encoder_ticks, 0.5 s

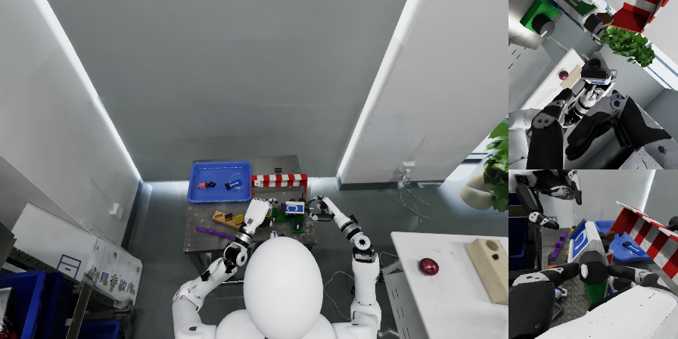R joints -23 -21 -11 -118 0 40 41, 476 -174 198, 23 96 -16, 97 -22 9, 27, tips -5 111 212, -5 156 204, -15 117 145, -33 120 143, -51 125 142. L joints -36 16 -39 -126 -47 38 -20, 458 -38 212, 18 -94 -30, 67 -11 74, 50, tips 86 91 178, 89 169 183, 74 120 126, 90 121 117, 107 125 111. Camera -59 52 1117, 62 -1 -78, -1 -100 0
1788,1809,1925,705,2051,2500,2519,27,-5,111,212,-5,156,204,-15,117,145,-33,120,143,-51,125,142,1635,2227,1599,619,1515,2485,1818,50,86,91,178,89,169,183,74,120,126,90,121,117,107,125,111

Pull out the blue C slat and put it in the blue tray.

1844,1911,1906,656,2047,2555,2465,0,-5,110,212,-5,156,204,-15,117,145,-33,120,143,-51,125,142,1635,2226,1600,619,1513,2483,1816,56,86,91,178,89,168,183,74,120,126,90,121,117,107,125,111
